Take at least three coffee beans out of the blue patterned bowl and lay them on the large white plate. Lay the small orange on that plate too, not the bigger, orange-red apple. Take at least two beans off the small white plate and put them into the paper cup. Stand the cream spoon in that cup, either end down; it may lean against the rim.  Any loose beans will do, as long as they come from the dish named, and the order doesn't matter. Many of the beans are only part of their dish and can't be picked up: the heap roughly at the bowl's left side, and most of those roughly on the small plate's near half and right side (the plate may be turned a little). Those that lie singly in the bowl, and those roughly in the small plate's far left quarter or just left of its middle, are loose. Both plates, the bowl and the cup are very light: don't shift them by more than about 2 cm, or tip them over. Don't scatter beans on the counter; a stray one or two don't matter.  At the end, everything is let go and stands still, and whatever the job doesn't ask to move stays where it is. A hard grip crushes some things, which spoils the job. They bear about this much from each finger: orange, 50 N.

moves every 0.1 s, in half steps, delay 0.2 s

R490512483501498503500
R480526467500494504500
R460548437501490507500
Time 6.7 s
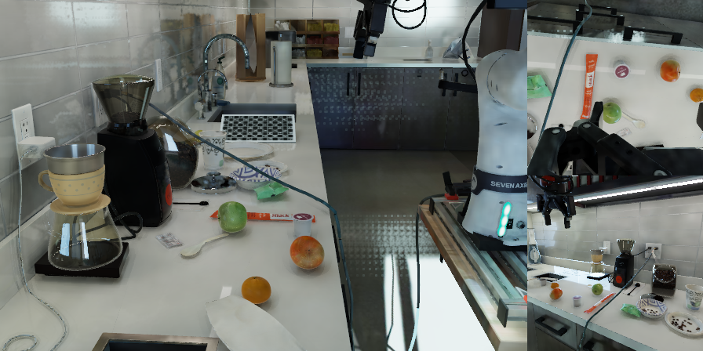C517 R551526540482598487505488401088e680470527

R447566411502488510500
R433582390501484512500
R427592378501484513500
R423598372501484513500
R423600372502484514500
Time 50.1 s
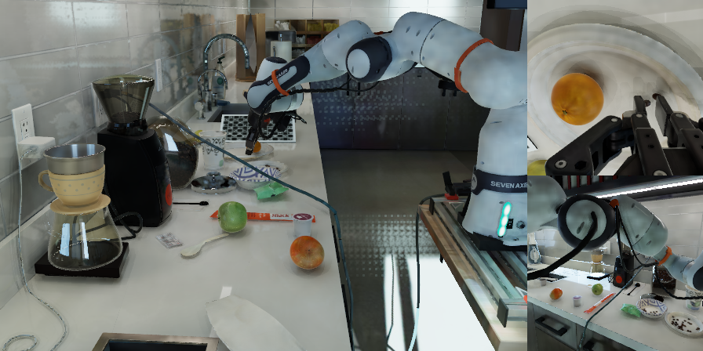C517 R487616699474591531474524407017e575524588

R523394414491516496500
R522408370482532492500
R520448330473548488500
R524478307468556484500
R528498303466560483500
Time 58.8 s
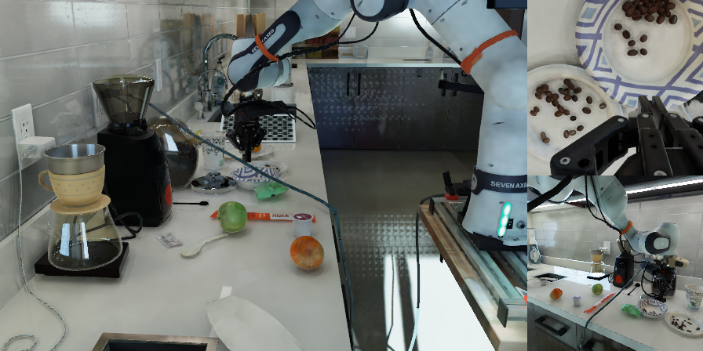C517 R487602639496600505418500443008e569489562

R492488673535476520493
R482496676535476520493
R472498673535476520493
R467500669535476520493
R464500666534476522493
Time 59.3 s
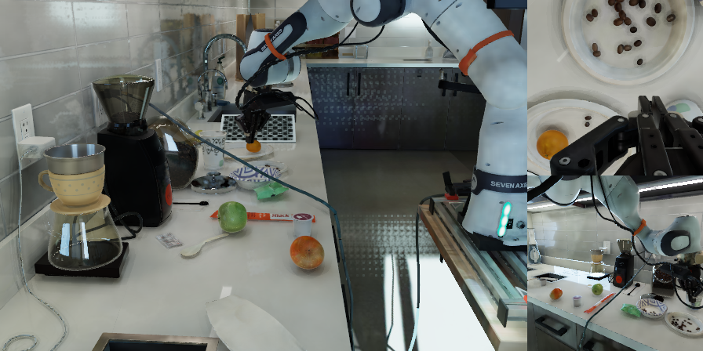C517 R488599670482596524425503433008e571495571

R464514637529480519493
R463526613523484517493
R463542580516488514493
R460550557511492509493
R460552537508494508493
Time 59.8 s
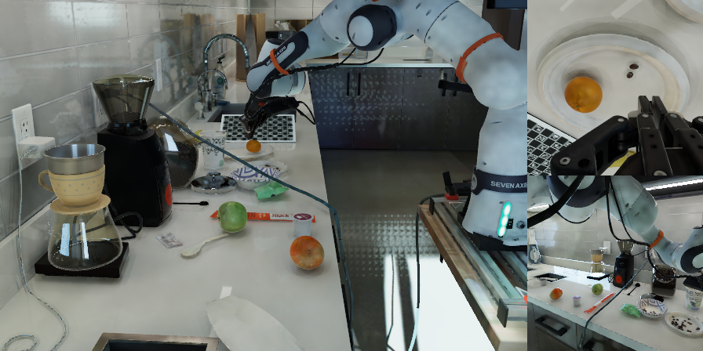C517 R487603694471589536432508427008e573509582

R462548527506496507493
R467540516504496506493
R473530512504496506493
R476524509504496506493
R480520506505498504493
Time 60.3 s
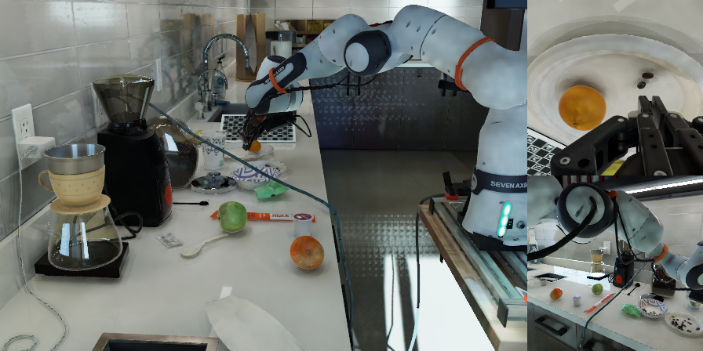C517 R484614698470588537433508426008e572523586

R482508505505498504493
R482500505503498503493
R483492504503498503514
R485488504503498503513
R486488502503498503513
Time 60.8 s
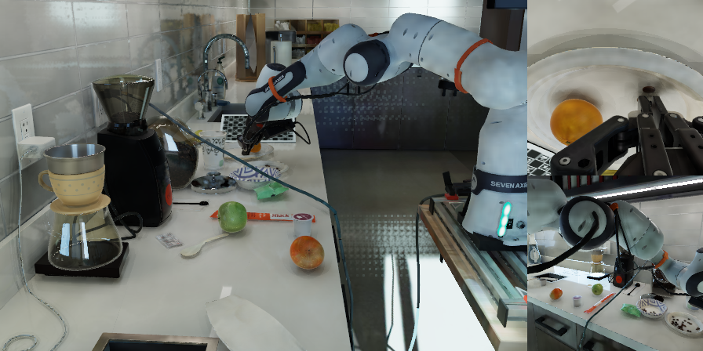C517 R483618699469588537433508426008e572528587

R487490501
R489492500
R490496498
R493498497
R495500498
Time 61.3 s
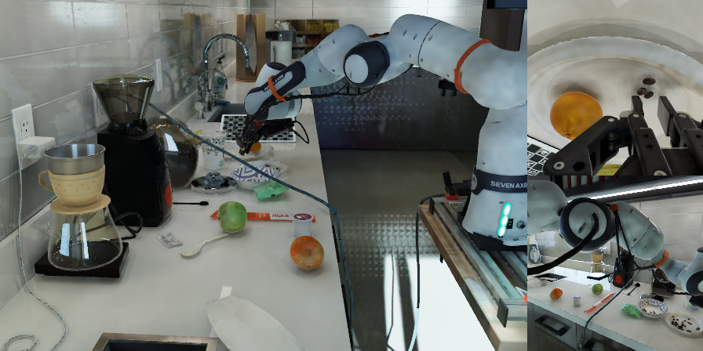C517 R482617700468587538433508426021e572528587

hold
hold
hold
hold
hold
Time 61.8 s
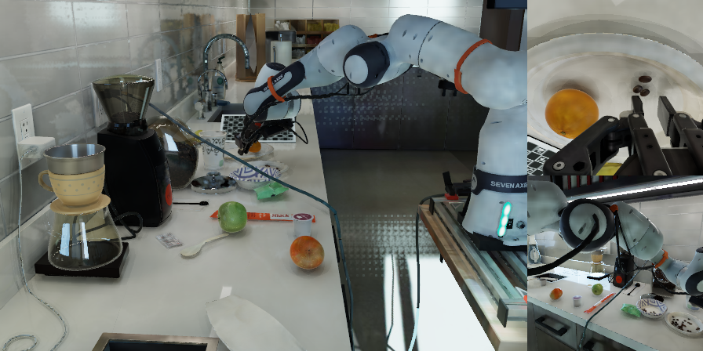C517 R481617699467587538434508425021e572527586

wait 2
R506478496
R510458491
R518420473
R531390455
R545398413482490481500
R557418376469480467500
R568458340456470450500
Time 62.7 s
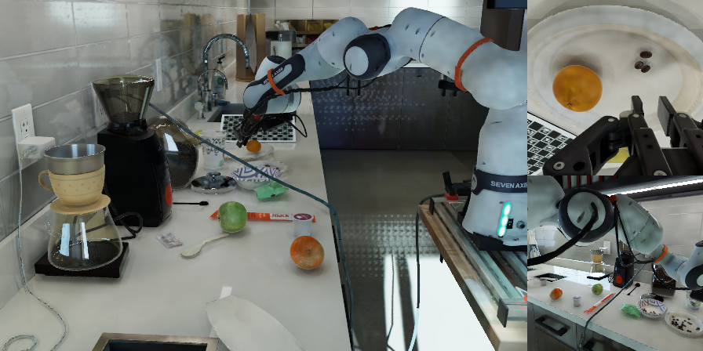C517 R481606699465585540435509425021e572520585

R576486322452466444500
R579512325453464442500
R578528338455464443500
R572540372468474458500
R564544404481482470500
